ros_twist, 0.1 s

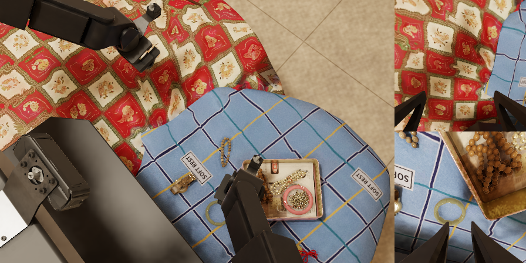R 346 -94 79, -10 2 -100, 37 -93 -6, 29. L 387 327 208, 19 2 -98, 12 -99 1, 89. Camera 137 -203 1285, 21 25 -95, 77 -64 0

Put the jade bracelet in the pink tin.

right_twist: {linear: {x: -0.097, y: 0.066, z: -0.063}, angular: {x: -0.01, y: 0.12, z: 0.22}}
right_gripper: {position: 0.029}
left_twist: {linear: {x: 0.000, y: 0.000, z: 0.000}, angular: {x: 0.00, y: 0.00, z: 0.00}}
left_gripper: {position: 0.090}
